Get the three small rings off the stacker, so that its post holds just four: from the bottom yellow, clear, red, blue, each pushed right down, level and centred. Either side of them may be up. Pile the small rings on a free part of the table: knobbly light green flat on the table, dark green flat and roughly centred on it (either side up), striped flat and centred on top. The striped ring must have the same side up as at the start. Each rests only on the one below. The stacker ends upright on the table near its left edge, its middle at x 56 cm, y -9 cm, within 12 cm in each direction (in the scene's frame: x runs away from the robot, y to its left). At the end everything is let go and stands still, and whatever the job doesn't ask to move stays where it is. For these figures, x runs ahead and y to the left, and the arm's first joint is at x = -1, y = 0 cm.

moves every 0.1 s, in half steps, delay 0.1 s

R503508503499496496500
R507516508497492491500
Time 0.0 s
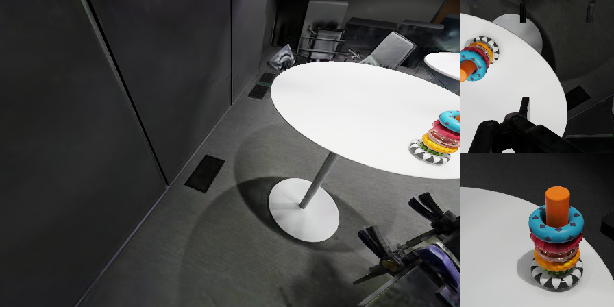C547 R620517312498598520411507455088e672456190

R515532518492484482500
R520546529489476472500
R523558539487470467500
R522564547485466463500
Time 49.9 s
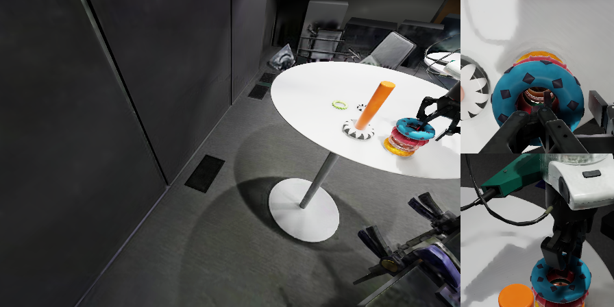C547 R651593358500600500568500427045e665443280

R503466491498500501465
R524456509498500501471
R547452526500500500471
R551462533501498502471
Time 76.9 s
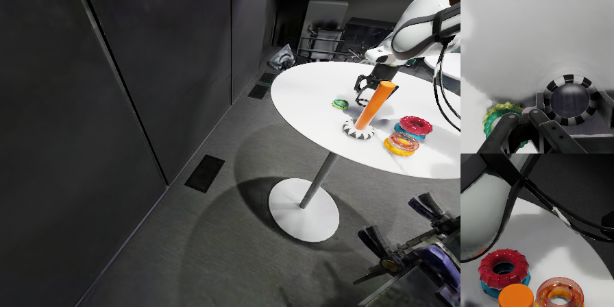C547 R641606426499600502568502427060e661487319

R413480517
R430498519
R444512523
R458522527
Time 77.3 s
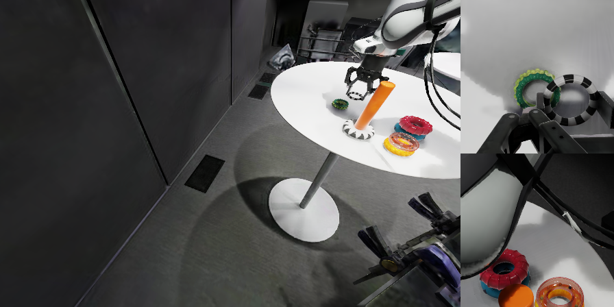C547 R629600427500600502569501428060e655486320

R465528529
R469528527
R478522522
R485524520
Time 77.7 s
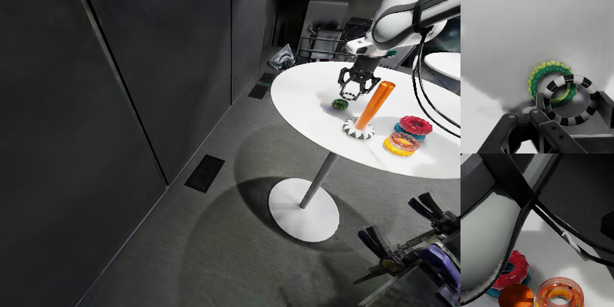C547 R624602428500600502569501428060e653489321

R491524516
R494528515
R494530513
R494530513
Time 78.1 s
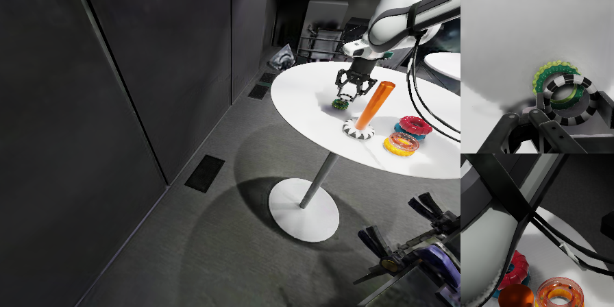C547 R623604429500600501569501427060e652492322

R492528513
R494522515
R494516515
R496512514
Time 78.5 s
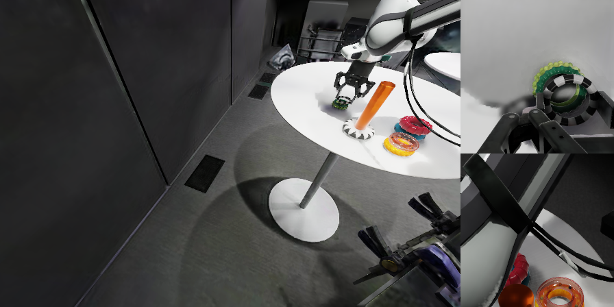C547 R622606429500600501569501427060e651493322

R496510514
R496510512
R496508512
R496502514
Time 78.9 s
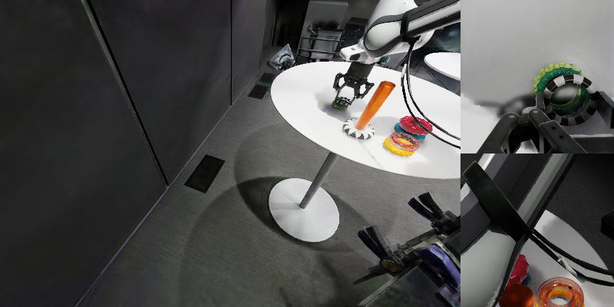C547 R622608429500600500569500427060e651495323

R498496513
R501492510
R502492506
R502496499
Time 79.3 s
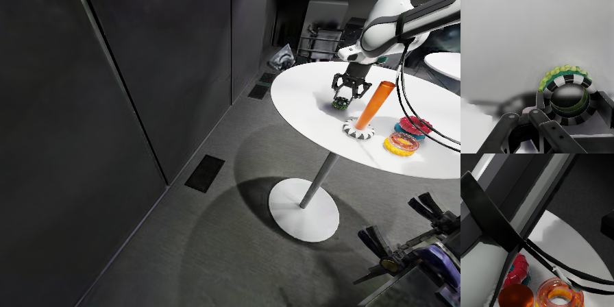C547 R622608431500600500568500426060e649497323

hold
R501500496
R501500496
R501500496
